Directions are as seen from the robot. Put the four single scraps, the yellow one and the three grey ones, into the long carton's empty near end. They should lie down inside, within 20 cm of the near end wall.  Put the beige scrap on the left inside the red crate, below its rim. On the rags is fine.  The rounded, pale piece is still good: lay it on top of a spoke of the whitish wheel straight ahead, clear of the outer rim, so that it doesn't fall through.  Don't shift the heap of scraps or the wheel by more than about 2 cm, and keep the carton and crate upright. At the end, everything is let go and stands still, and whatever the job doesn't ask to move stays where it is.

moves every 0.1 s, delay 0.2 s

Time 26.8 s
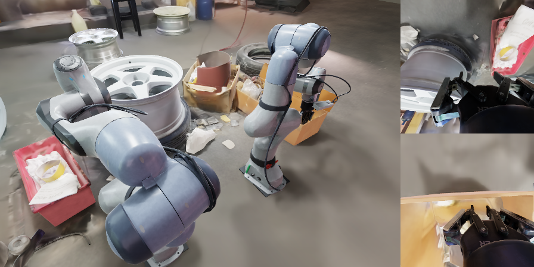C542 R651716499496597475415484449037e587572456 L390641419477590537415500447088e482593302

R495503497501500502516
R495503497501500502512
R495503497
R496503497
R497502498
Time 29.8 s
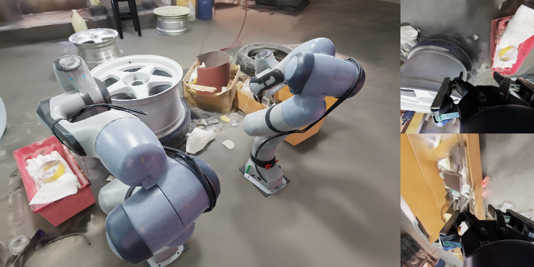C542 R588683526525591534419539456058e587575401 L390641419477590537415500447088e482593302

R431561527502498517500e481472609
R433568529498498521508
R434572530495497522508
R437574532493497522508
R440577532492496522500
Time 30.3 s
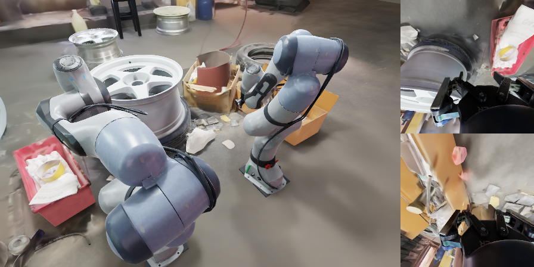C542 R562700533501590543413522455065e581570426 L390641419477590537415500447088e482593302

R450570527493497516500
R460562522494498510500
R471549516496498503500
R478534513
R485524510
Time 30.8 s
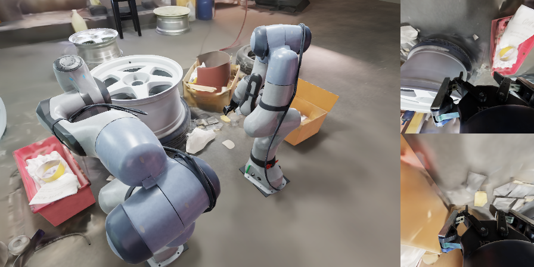C542 R545720540480591536412500452066e572574463 L390641419477590537415500447088e482593302

R488519507
R492514504
R496510503
R498508502
R499506502
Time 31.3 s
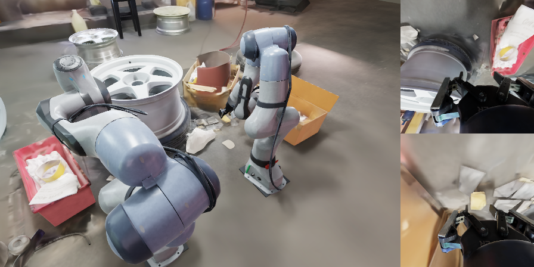C542 R539728542479591536412499452066e565579473 L390641419477590537415500447088e482593302

R499506502
R499506502
R498506502
R499505501
R499503501
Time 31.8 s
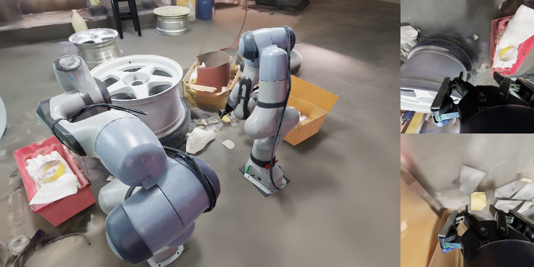C542 R540728543480591536412499452066e564580473 L390641419477590537415500447088e482593302

hold
hold
hold
hold
hold
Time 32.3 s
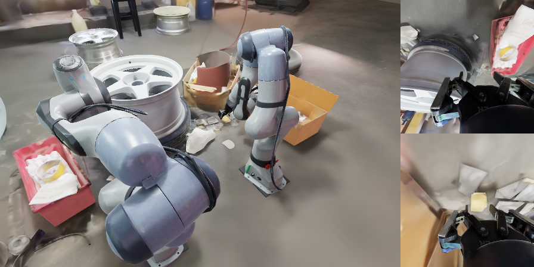C542 R539729543480591535413500451066e563581475 L390641419477590537415500447088e482593302

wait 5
R498502500
R496505501
R496506501
R496508501
R496509501
R497509502
R497508502
R497507502
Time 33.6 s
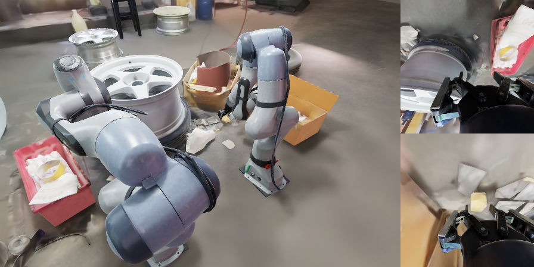C542 R539730543480591536412500452066e562581475 L390641419477590537415500447088e482593302

R497506502
R497505502
R498505502
R498504502
R499504502
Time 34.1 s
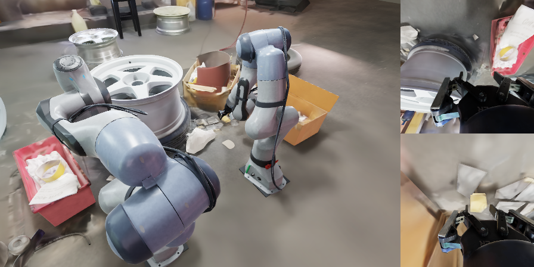C542 R538731543480591535412499452066e561582476 L390641419477590537415500447088e482593302

R500502501
hold
hold
hold
hold
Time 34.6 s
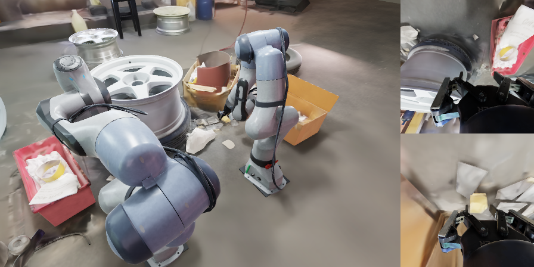C542 R538732544480591535413500451066e560583477 L390641419477590537415500447088e482593302

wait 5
R501498500500500500460
R501498500500500500460
R501498500500500500460
R501498500500500500460
R500499499500500500460
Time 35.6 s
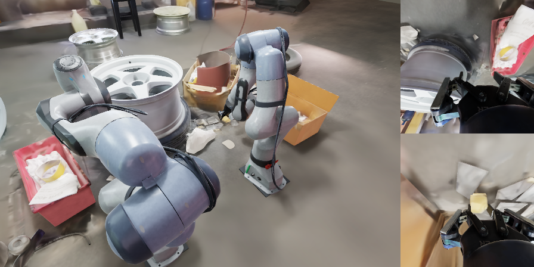C542 R538732544480591535413500451047e560583477 L390641419477590537415500447088e482593302

R500499499500500500460
R500498499500500500460
R500499499
R500499499
R500499499
R500499499
R501499499
R500499499
R500499499
R501499499
R501499499
R502487491
R503476483
R516467465498500497490
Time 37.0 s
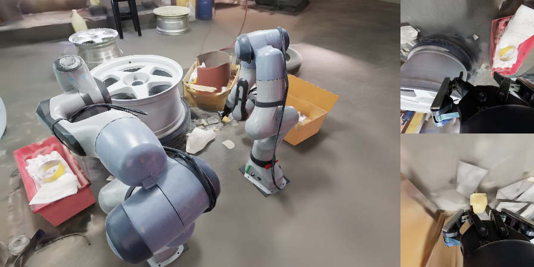C542 R538732544480591535413500451042e561582476 L390641419477590537415500447088e482593302

R529462448496500493490
R538462445494499490490
R539464447493499489490
R540463454492499488490
R544461462492498486490
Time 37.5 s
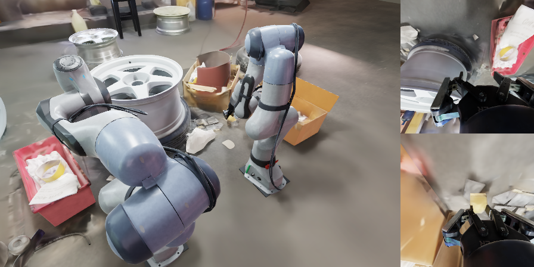C542 R548722532489594531413506451042e571573457 L390641419477590537415500447088e482593302

R551457469492497485490
R556452473492497484490
R563447475494498485490
R568444477495498486490
R575443481499498490490
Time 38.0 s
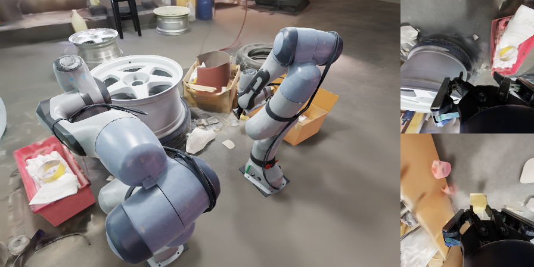C542 R567709519508598517417516447042e588570425 L390641419477590537415500447088e482593302

R579444484502499492490
R584450488506499497490
R588455490509500500490
R592466495513501505490
R594474498515501507490e506541446
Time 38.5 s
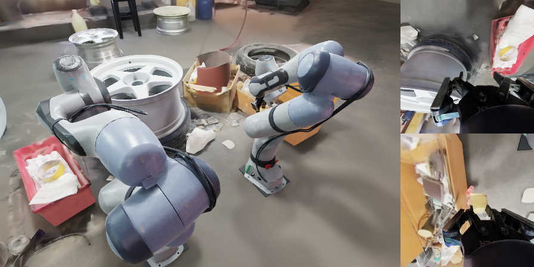C542 R594691512514598515419520444042e598581395 L390641419477590537415500447088e482593302

R596489504516502510490e514529469
R597500512517502511490
R595517519514503509490
R595531522509503505490
R586547525503503500490
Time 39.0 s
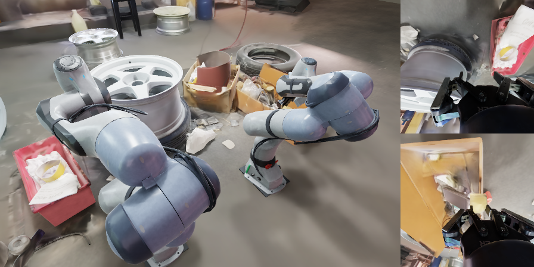C542 R624688512495593536416516448042e604592382 L390641419477590537415500447088e482593302

R581558528498503495490
R570557525494503491490
R561550521493502489490
R552536515493502487490
R545525512495502488490
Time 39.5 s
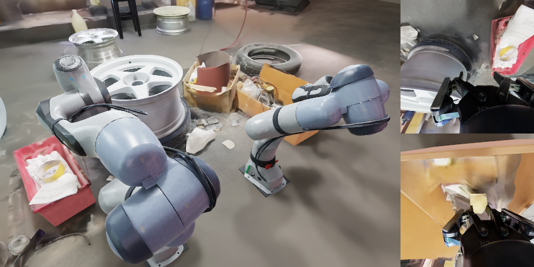C542 R641708520486590542414510450042e622594394 L390641419477590537415500447088e482593302

R539514508497502489490e507489537
R535507507498503490490
R533501506499503491490
R531497505499504491490
R530494504498504491516
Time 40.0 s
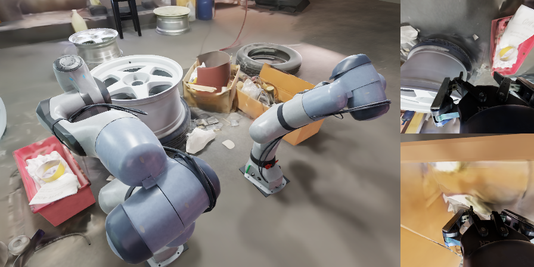C542 R646718522488591539415511448042e629593407 L390641419477590537415500447088e482593302

R529493504499504491516
R529493504499503491516
R529493504499503491513
R529493504498503491500
R529493504498503491500
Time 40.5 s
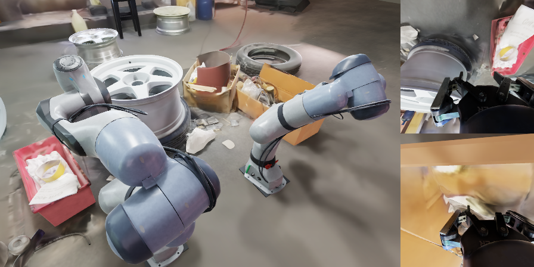C542 R646718523489591539415511449057e629593409 L390641419477590537415500447088e482593302

R529493504498503491500
R526494502498503493500
R519495499498503494500
R511497497498502497500
R504499496
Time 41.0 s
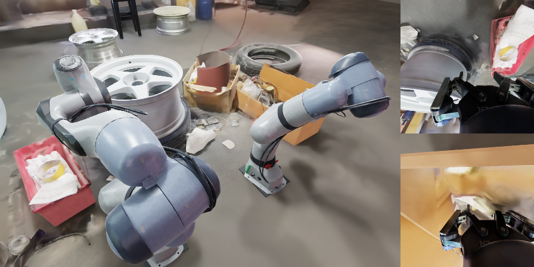C542 R652717524495592539415516450057e629591411 L390641419477590537415500447088e482593302

R500501497
R497501499
R496501500
R496501500
R496501500
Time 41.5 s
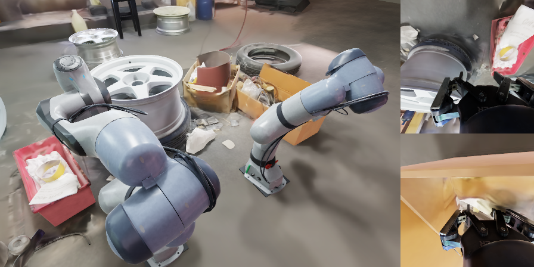C542 R654717523497593537415517451057e627590412 L390641419477590537415500447088e482593302

R496501500
R496501500
R496501500
R496500500
R497500500
R498500501
hold
R499499501
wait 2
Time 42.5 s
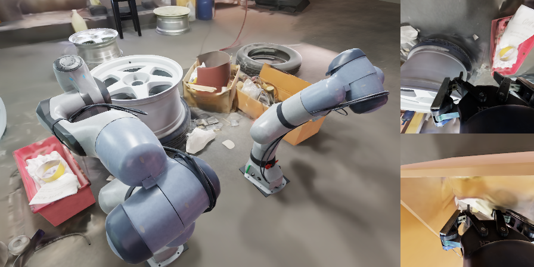C542 R653717523497593537415517450057e628590412 L390641419477590537415500447088e482593302

R499499501
R499499501
hold
hold
hold
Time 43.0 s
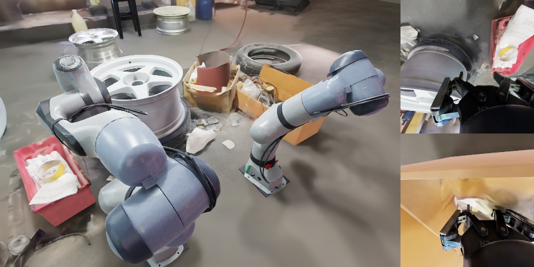C542 R653717524496592538414516451057e628591411 L390641419477590537415500447088e482593302

hold
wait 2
R499490496
R496479493
R487464488499502501500
R478454483498504505500
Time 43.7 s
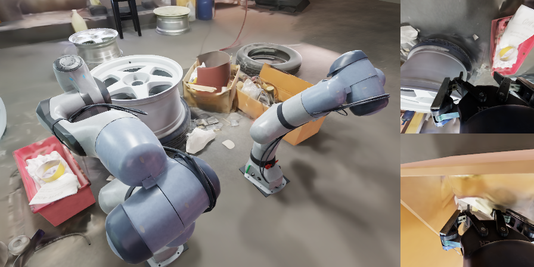C542 R653715523497593538415517450057e625590408 L390641419477590537415500447088e482593302

R460447480494508510500
R445443480492510514500
R427448483489514516500
R415454486488517516500
R405470487486518513500
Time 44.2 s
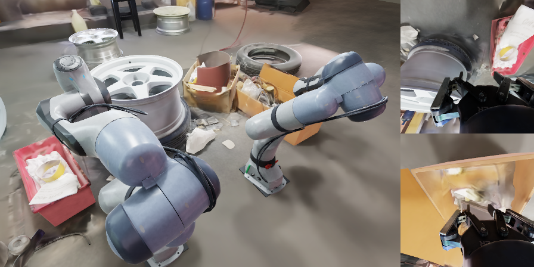C542 R642695516493595529410506457057e613587396 L390641419477590537415500447088e482593302

R400483487485517509500
R398502491484516504500
R398515494484515500500
R401530503485512496500
R405540512485510493500
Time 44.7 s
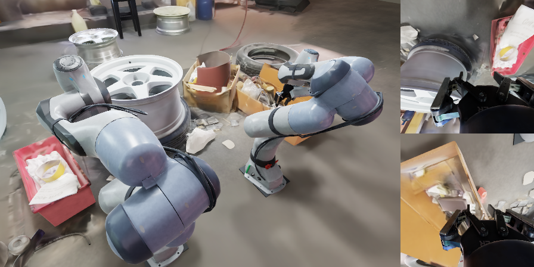C542 R609685513491599514403495475057e604584392 L390641419477590537415500447088e482593302

R413553524487508493500
R420562533489506493500
R429573536491504495514
R437578538492504495514
R448579536494504495514
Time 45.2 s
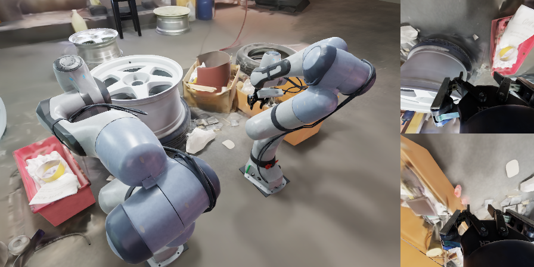C542 R578695517496600506402497482057e601576410 L390641419477590537415500447088e482593302

R458578534496504494500
R473568529497503493500
R485557525499501493500
R495543521500501493500
R497533517501501495500
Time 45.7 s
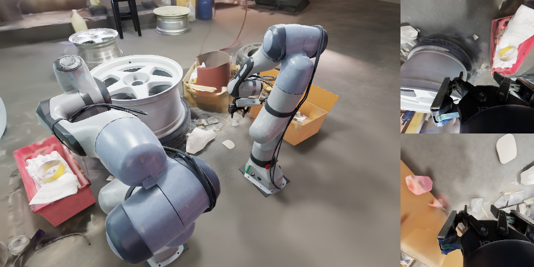C542 R556720526496600499401495484071e577570448 L390641419477590537415500447088e482593302

R498525513501502496500
R498521511501502497500
R501517509501502497500
R505514509502501497500
R507512508502501497500
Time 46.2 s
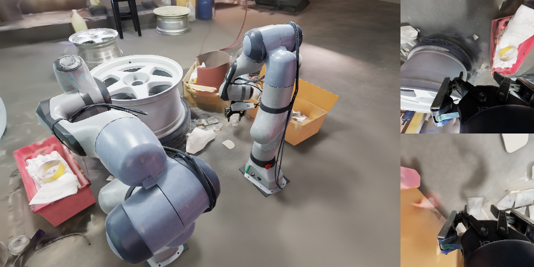C542 R552727528497600499401497484071e564573457 L390641419477590537415500447088e482593302

R508511508502502497500
R508511507501502497500
R507511507501502497500
R507511506501501497500
R505509504500501497500
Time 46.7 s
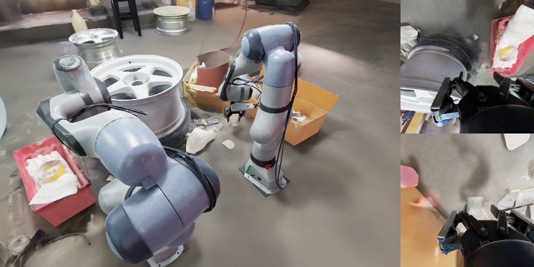C542 R553728529497600500401497484071e562573458 L390641419477590537415500447088e482593302

R503506502
R500503501
R497499500
R497498499
R497497498
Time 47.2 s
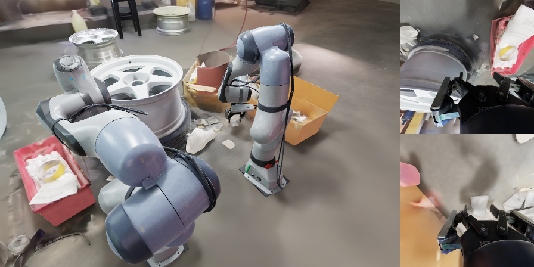C542 R555731531501600500401501485071e559575461 L390641419477590537415500447088e482593302

R499497498
R500497498
R500497498
R500497498
R500497498
R499497498
R499497498
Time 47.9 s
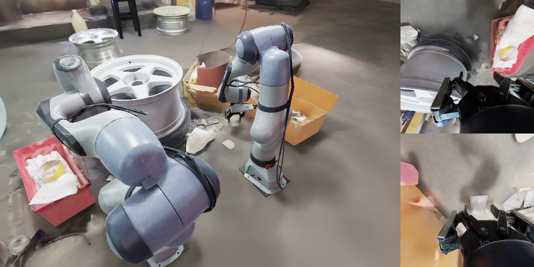C542 R554731531501600500401501485071e558575461 L390641419477590537415500447088e482593302

R499497498
R499498498
R500501497
R502504496
R503506495
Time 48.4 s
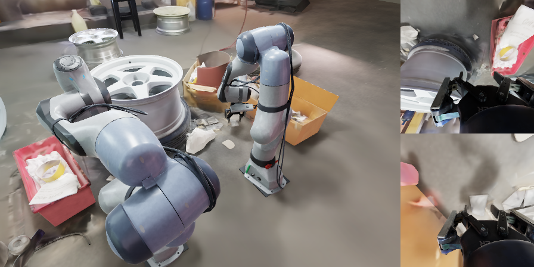C542 R554731531501600500401501485071e558575461 L390641419477590537415500447088e482593302

R502507496
R502506497
R502506499
R502506499
R502506500
